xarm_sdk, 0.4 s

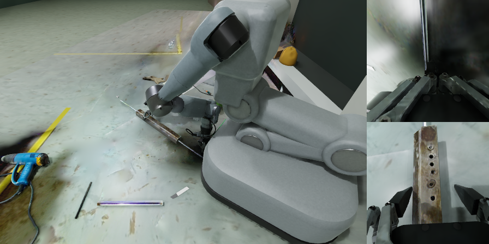R 613 -34 17, 54 -3 -84, -16 -98 -7, 79. L 95 64 15, -11 33 -94, -20 -93 -30, 0. Camera -209 740 877, 42 -65 -63, -84 -55 0
right.set_servo_cartesian([612.9, -34.1, 16.5, -175.1, -32.6, -11.9])
right.set_gripper_position(661)
left.set_servo_cartesian([95.1, 64.5, 15.2, -162.1, 9.4, -9.0])
left.set_gripper_position(0)

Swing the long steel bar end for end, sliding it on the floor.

right.set_servo_cartesian([612.6, -34.5, 16.1, -175.2, -32.5, -12.0])
right.set_gripper_position(664)
left.set_servo_cartesian([92.2, 67.2, 14.8, -162.0, 9.8, -9.2])
